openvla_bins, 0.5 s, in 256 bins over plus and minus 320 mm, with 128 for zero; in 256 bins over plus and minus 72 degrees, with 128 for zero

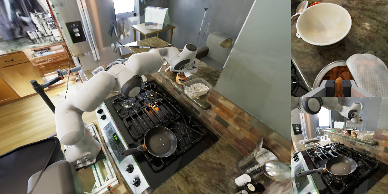R 290 -192 1067, 5 38 92, 99 8 -8, 10. Camera 872, 0 -71 -71

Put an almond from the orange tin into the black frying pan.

117 139 99 128 128 128 24
